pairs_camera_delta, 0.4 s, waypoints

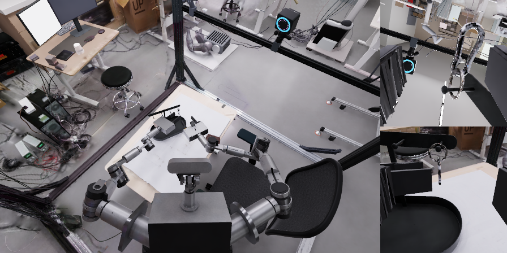R -18 -41 1389, -47 -61 64, 88 -40 26, 70. L -101 -77 1465, 70 -55 45, -70 -41 58, 57. Camera 1348, 1 -53 -84

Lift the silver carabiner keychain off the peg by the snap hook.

R: position x=+0 y=+0 z=+0 grip=+1 | L: position x=+3 y=+0 z=+2 rotation rx=+5.8 ry=-3.2 rz=+2.9 grip=+1
